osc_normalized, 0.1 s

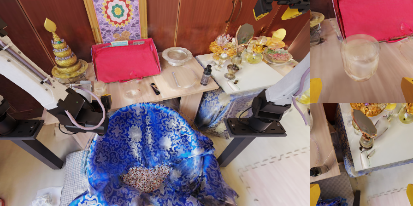R 281 -507 306, 47 1 -88, 2 -100 0, 94. L 133 168 46, 96 -6 -26, -6 -100 2, 88. Camera -315 -68 500, 67 -2 -75, -2 -100 1

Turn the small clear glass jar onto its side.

[0.000, 0.000, 0.000, 0.000, 0.000, 0.000, -1.00, 0.028, 0.001, -0.008, 0.013, -0.005, -0.007, -0.85]
